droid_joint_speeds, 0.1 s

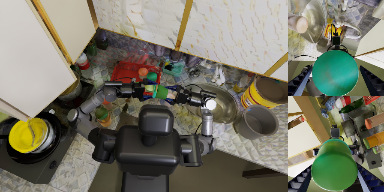R joints -21 -34 -17 -113 -122 75 -29, 343 -91 317, 21 97 8, -37 15 -92, 83. L joints -45 59 -14 -127 101 47 -2, 352 -29 325, 26 -93 -26, 36 -15 92, 102. Camera -193 20 1269, 47 1 -88, 5 -100 1

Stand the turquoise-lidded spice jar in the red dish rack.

[0.00, 0.00, 0.00, 0.00, 0.00, 0.00, 0.00, 0.59, -0.02, -0.01, -0.03, -0.01, -0.04, -0.02, -0.04, 0.00]
